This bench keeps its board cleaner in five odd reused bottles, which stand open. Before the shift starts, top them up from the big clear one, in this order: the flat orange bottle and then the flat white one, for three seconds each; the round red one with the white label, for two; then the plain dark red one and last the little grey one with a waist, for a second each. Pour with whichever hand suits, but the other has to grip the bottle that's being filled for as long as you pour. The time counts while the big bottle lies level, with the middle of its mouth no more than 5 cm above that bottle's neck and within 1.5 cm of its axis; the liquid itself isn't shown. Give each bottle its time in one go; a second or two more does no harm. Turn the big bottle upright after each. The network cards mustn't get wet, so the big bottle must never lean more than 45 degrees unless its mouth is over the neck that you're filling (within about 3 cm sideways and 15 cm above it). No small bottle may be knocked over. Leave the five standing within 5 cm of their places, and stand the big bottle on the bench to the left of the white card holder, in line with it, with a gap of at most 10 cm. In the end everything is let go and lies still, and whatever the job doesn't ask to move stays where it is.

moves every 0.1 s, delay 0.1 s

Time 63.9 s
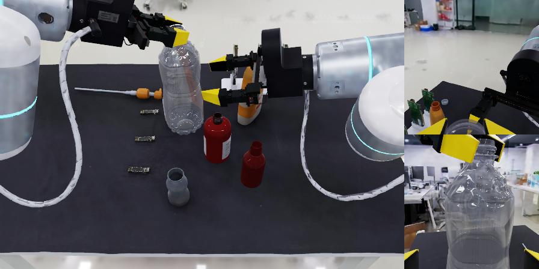C548 R504598369404521518518501598084e654568289 L492577377583543537540500409028e374527259

R510499498 L511482550501497500490
R503501498 L515481558501497500490
R500502498 L521483562502497500490
R500502498 L523486564502495500490
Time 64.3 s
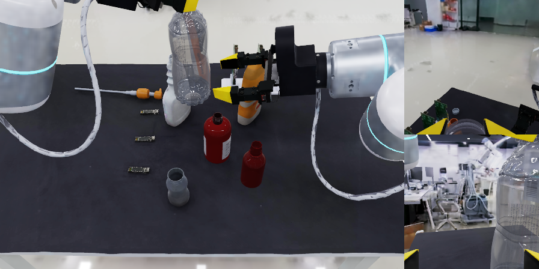C548 R507597369404521518519501598084e658568285 L497570395582542539543500410028e382529270

L525494563501495499490
L527500562501496500490
L519513562500496500490
L511521563501497500490
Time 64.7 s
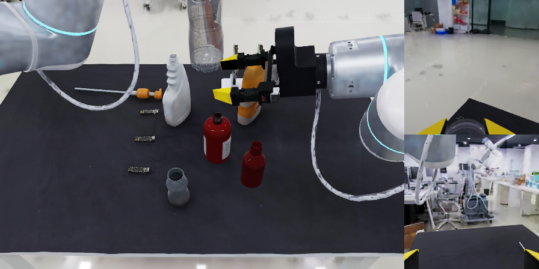C548 R507598369404521518519501598084e658568285 L506567422579541546550501413028e399536287

L499533559
L489542557
L480548553499500501490
L476550550
